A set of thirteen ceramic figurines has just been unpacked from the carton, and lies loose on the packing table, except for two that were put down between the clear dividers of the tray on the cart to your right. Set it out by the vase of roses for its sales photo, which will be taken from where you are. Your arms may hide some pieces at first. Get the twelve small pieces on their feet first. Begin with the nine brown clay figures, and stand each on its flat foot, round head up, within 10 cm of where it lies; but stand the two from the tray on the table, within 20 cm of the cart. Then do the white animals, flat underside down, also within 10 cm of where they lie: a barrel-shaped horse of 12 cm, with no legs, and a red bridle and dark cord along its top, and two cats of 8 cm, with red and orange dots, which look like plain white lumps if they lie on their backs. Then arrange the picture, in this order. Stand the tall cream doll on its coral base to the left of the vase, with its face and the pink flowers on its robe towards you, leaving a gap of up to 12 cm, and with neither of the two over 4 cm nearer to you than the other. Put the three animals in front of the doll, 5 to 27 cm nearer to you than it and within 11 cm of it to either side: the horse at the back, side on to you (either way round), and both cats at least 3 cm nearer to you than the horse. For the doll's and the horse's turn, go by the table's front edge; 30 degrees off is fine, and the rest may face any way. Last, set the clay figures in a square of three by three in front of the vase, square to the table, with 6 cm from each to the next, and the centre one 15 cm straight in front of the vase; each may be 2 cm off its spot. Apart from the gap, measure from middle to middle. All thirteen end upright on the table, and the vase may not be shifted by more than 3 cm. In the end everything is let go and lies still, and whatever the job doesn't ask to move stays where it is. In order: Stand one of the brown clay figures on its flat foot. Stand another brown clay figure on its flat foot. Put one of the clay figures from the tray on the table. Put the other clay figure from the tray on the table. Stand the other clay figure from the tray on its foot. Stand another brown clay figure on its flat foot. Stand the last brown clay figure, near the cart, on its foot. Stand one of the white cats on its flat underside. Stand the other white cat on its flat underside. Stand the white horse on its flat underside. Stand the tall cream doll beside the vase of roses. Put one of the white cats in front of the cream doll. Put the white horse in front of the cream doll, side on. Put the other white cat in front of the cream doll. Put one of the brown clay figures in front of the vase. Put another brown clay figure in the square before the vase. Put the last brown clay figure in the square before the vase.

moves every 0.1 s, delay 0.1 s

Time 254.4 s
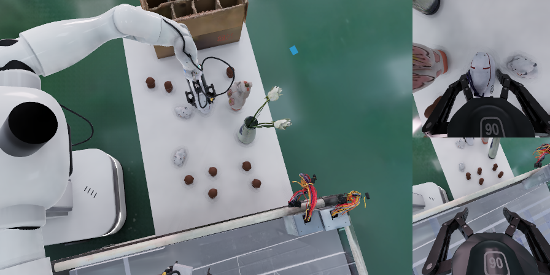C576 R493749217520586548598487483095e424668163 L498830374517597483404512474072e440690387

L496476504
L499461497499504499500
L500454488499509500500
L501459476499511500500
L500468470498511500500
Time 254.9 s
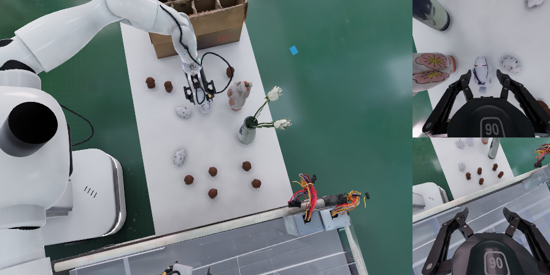C576 R493749217520586548598487483095e424668163 L498812369515597480402512483072e440679392

L495480468498511501500
L495486467498510501500
L491493465498509502500
L489497467499509502500
L487500467499508503500
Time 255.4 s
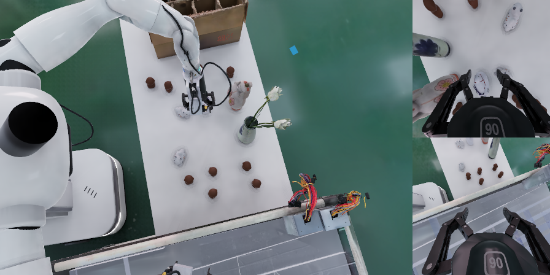C576 R493749217520586548598487483095e424668163 L494806353509596475400509500072e443674389

L486502468499508503500
L485505469498508502500
L483507469498508502500e505508492
L484508470499507502500
L484507468499507502500
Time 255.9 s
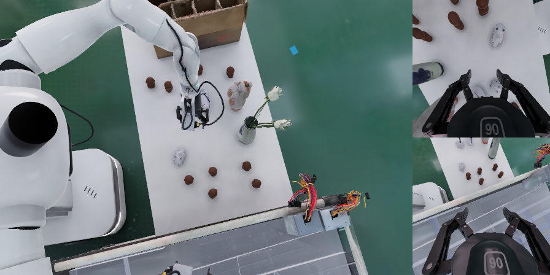C576 R493749217520586548598487483095e424668163 L486808338501596473401505513072e447675384

L484509469498507502500
L483511471499507502500
L483510471499507502500
L484509471498507502500
L489507483499504501500
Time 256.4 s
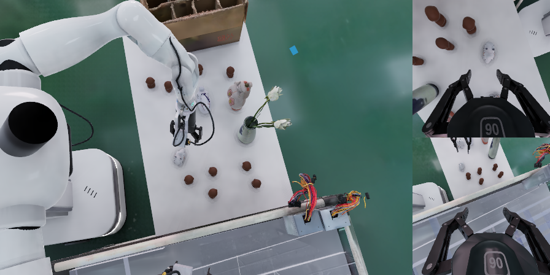C576 R493749217520586548598487483095e424668163 L478813323494595471403502525072e450678378

L493505484499503501500
L492505484500504501500
L490506483499504501500
L492505487499503500500e500510497
L494504490500502500500e499510497
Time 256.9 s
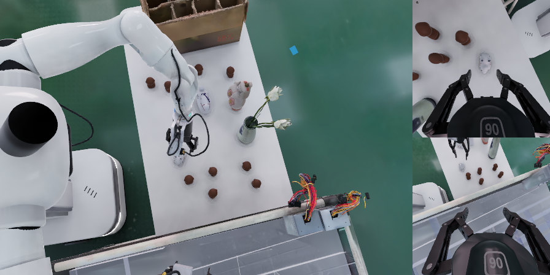C576 R493749217520586548598487483095e424668163 L474816316491595470404501530072e452681374

L495502491500502501500
L496502492
L497502492499502500500
L496502492
L496502491
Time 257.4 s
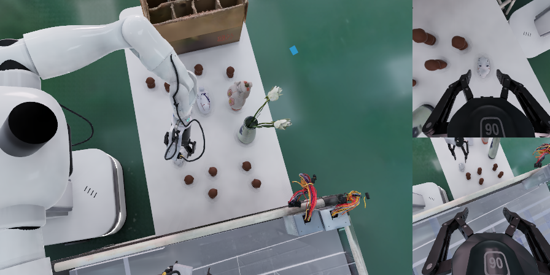C576 R493749217520586548598487483095e424668163 L472817313490595470405500532072e452684372

L497501493500501501500
L498501497
L499500498
L500499497
L500499497
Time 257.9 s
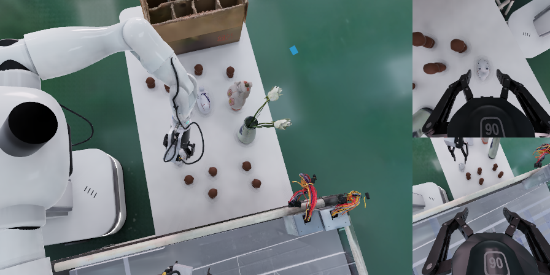C576 R493749217520586548598487483095e424668163 L471817312489595471406499533072e453685371

L500500498
hold
hold
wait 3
L498506498500500500486
L497513496500500500486
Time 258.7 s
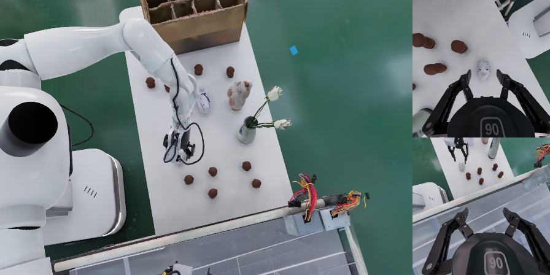C576 R493749217520586548598487483095e424668163 L471818311489595470406499533068e453686370

L498516496500500499489
L499515497
L499513498
L499511499
L500509500
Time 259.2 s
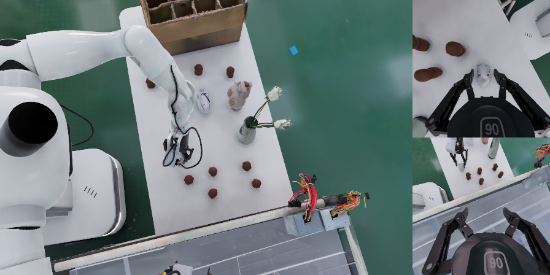C576 R493749217520586548598487483095e424668163 L470825309489595470406500533057e452690368

L500508499e497512497
L500508499e497512497
L499508499
L500507500
L501503499
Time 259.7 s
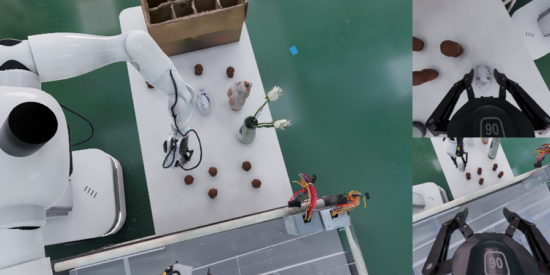C576 R493749217520586548598487483095e424668163 L469828308489595470406500533057e451694367

hold
hold
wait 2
L501500500500500500460
L500500500500500500460
L499500500500500500460
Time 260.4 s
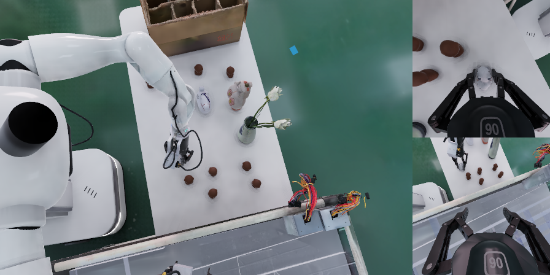C576 R493749217520586548598487483095e424668163 L470829308490595470406500533041e451694367

L499500500500500501460
L500501502500500500460
L499500500500500500460
L499497500
L500493502
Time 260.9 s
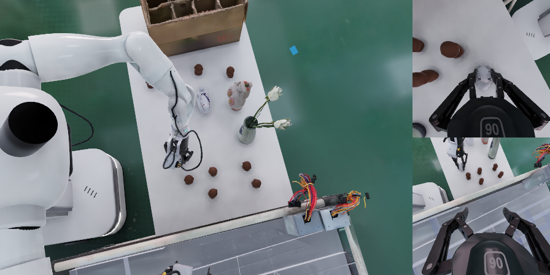C576 R493749217520586548598487483095e424668163 L470828307489595470406500533041e451694367

L500487501
L500484502
L500490502
L500497502
L499500502
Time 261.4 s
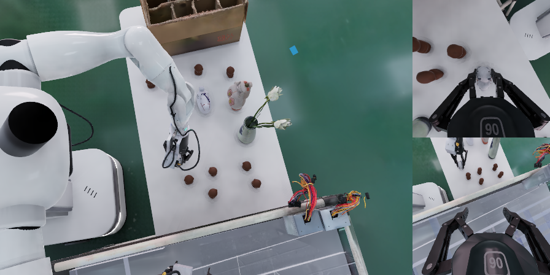C576 R493749217520586548598487483095e424668163 L470823307489595470406500533041e452690369

hold
L500500502
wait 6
L501493508499496501490
L502487516499493503490
L504484524499491503490
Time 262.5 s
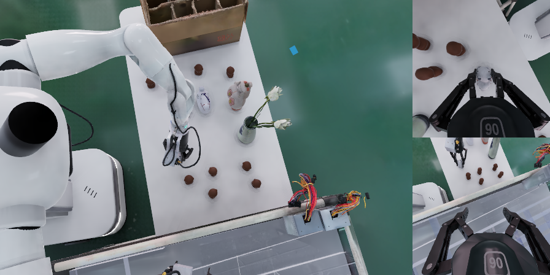C576 R493749217520586548598487483095e424668163 L470821312489595469404498529041e450689372

L505484526498490502490
L505486531499490502490
L504487531499491502490
L505488531499491501490
L505490533500491501490
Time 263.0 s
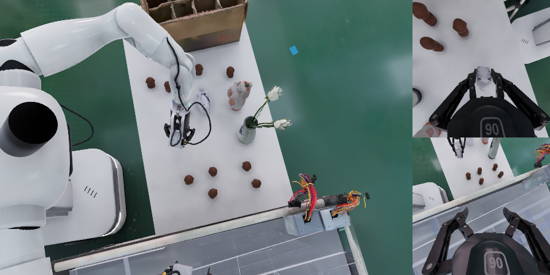C576 R493749217520586548598487483095e424668163 L472814327491594466401495512041e445684384

L505491532500492500490
L505492532500491500490
L504493533500491500490
L504494533500491500490
L505495534500491499490e482501517
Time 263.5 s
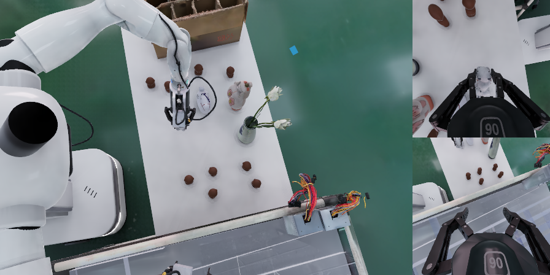C576 R493749217520586548598487483095e424668163 L474811345496594466400494497041e437682393

L505496534500491499490e482502516
L503499535500491499490
L502501534500490499490
L502504533501490499490
L503506533501490499490
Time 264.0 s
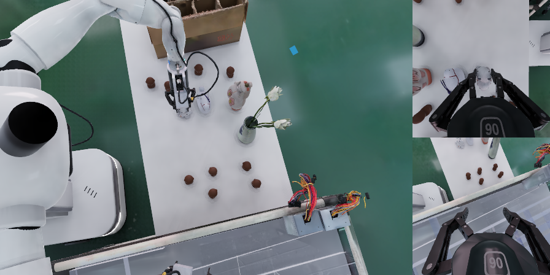C576 R493749217520586548598487483095e424668163 L475810363503594467402496481041e429683400

L503511531501489499490
L503516531501488499490
L502520526501489499490
L503520521501490499490
L502515513500493499490
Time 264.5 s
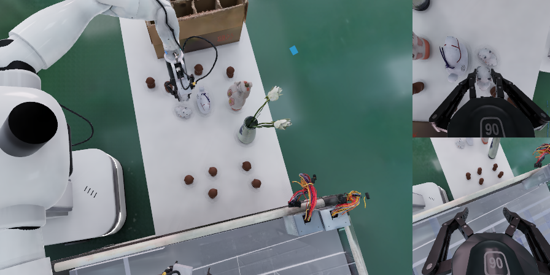C576 R493749217520586548598487483095e424668163 L475819377510595470407498463041e424686403

L503514507500495499490
L503514503500496499490
L502514501
L503511500500498499490
L503508500
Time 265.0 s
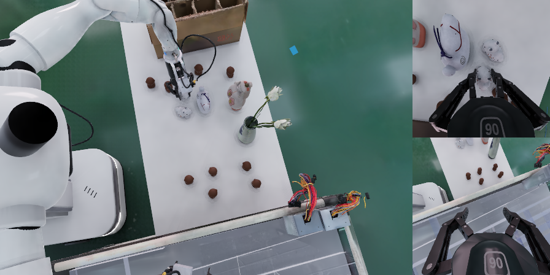C576 R493749217520586548598487483095e424668163 L476825381513595471410499457041e423691402

L502507499499498499490
L502505499
L501505498
L502506497
L501507497
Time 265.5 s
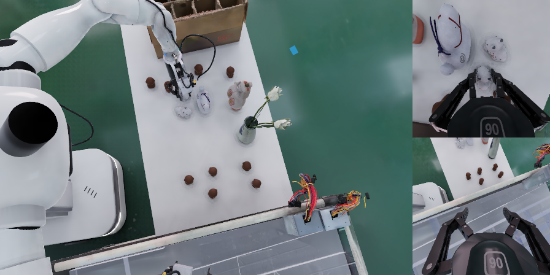C576 R493749217520586548598487483095e424668163 L476828381514595471410499456041e423693401

L502504498
L500503498
L499503498
L499503498
L499503498
L498503499
L498503499
L498503499
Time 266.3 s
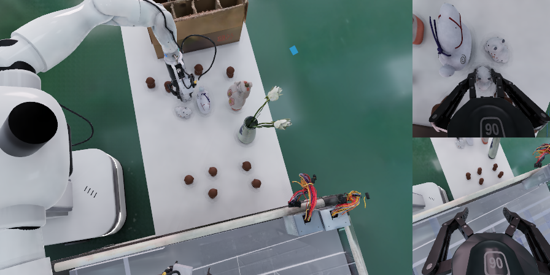C576 R493749217520586548598487483095e424668163 L477828381514594471410500455041e423695400

L498503499500501501515
L498503499500501501515
L498503498501500501513
L499501498
hold
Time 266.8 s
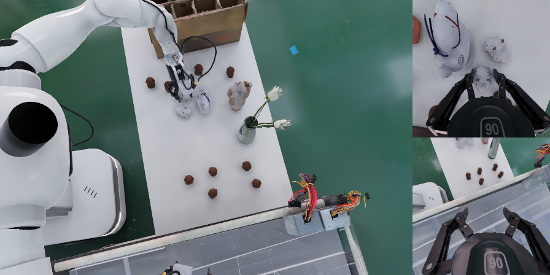C576 R493749217520586548598487483095e424668163 L476829380513595471410499456054e424695400

L501500502
hold
L499488502
L497476505
L486467512499501500500
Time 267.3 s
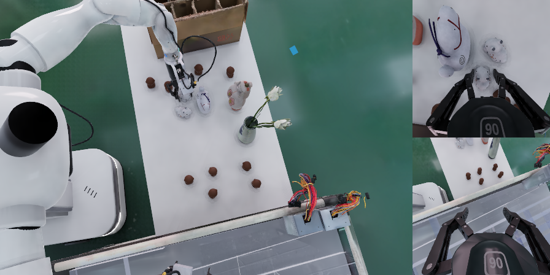C576 R493749217520586548598487483095e424668163 L476824381514595471410499456054e421691402

L475464514
L470472514499501501500
L471481511499502500500
L469487510500502501500
L468489511501502501500
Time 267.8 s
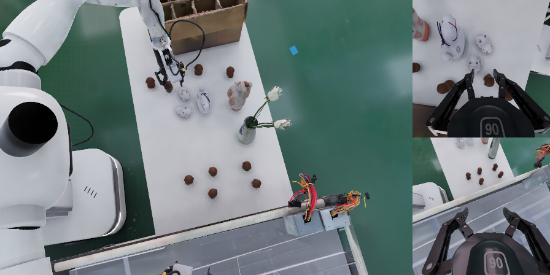C576 R493749217520586548598487483095e424668163 L463811387512594469409498459054e409681411

L468492511501502501500
L468495513501502501500
L469498513502502501500
L469501512
L480501508
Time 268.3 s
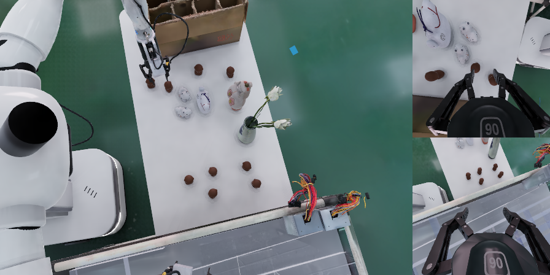C576 R493749217520586548598487483095e424668163 L448809392510595470407498462054e398676414

L484503508502501500500
L485505507
L481506508502501501500
L486504506
L490504505
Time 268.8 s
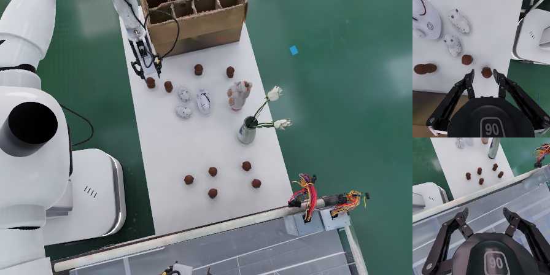C576 R493749217520586548598487483095e424668163 L440811396509596472407498464054e392675415

L492504505501500500500
L493504505
L493504503502501500500
L492504503
L493504504
